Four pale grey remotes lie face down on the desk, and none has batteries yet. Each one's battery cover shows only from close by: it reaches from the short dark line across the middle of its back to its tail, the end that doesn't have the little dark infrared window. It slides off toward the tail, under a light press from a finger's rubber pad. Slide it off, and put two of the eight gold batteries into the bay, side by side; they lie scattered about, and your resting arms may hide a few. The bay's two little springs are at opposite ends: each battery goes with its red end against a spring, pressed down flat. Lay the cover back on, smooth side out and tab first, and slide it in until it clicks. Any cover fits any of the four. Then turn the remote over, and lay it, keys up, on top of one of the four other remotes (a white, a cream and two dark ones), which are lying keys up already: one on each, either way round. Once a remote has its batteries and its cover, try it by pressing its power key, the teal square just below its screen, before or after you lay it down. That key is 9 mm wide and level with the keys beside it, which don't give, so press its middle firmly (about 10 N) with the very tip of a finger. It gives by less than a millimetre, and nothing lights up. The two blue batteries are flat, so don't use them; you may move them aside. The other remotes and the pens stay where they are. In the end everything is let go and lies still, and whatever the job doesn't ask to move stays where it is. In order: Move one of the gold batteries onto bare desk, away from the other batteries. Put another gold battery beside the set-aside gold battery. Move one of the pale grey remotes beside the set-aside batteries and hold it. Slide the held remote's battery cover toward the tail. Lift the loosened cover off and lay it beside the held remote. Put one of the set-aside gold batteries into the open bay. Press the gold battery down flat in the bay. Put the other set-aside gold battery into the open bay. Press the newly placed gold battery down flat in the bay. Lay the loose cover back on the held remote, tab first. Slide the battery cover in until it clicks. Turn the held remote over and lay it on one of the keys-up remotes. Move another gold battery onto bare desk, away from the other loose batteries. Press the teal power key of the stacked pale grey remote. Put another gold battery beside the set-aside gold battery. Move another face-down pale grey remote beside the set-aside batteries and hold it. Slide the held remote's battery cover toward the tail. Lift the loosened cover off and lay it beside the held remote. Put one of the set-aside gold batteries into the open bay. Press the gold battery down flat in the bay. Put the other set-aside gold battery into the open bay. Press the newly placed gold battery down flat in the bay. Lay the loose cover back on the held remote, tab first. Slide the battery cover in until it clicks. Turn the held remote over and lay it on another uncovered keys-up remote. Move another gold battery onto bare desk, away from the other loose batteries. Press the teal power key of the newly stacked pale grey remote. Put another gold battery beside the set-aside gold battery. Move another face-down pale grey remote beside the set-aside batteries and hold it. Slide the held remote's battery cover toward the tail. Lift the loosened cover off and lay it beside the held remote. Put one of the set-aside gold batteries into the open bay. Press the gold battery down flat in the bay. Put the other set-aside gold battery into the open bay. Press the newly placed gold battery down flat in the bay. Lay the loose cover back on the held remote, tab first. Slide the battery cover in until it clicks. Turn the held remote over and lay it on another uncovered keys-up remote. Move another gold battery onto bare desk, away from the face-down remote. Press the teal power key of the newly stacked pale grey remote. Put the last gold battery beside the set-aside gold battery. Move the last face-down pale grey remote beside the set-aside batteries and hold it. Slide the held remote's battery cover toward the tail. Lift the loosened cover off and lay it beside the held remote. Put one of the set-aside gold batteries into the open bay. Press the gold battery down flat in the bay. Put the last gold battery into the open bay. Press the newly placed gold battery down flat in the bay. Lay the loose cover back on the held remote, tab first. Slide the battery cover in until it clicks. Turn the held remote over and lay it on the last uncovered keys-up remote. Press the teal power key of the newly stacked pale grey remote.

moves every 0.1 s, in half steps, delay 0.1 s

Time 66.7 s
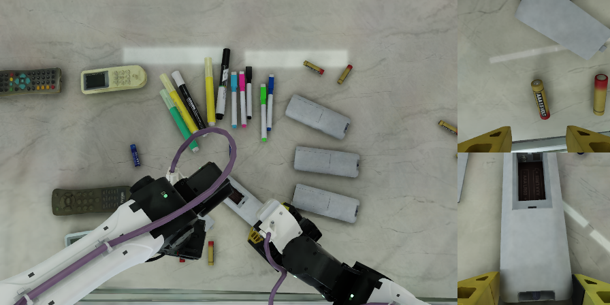C579 R514710262446566552569499572045 L477700251497599483599500485034

L509516502496474499500
L509510504498484499500
L507506502498488499500
L505506503498490499500
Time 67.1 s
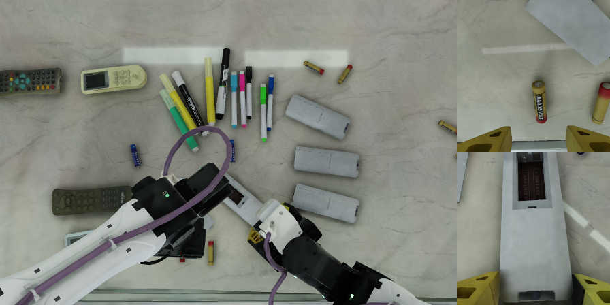C579 R514710262446566552569499572045 L477702250498598481600501495034

L504504501498490499500
L504504501498492499500
L502504501498494499500
hold
